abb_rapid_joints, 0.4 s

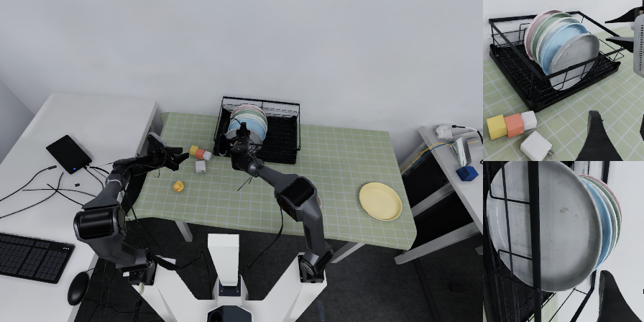R joints 42 115 -85 -75 42 7, 489 -59 237, 86 -9 -50, 49 -4 87, 30. L joints 12 87 -48 -88 56 103, 368 172 266, 55 -74 -38, -73 -65 20, 34. Camera -191 -24 1073, 54 -3 -84, -1 -100 2
T_ROB_R: MoveAbsJ [42.1,114.7,-85.3,-75.3,41.7,6.8], vmax, fine, tool0;
T_ROB_R: g_MoveTo 29.7;
T_ROB_L: MoveAbsJ [11.8,86.9,-47.6,-88.1,56.4,103.3], vmax, fine, tool0;
T_ROB_L: g_MoveTo 34.4;

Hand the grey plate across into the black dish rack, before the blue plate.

Stop;
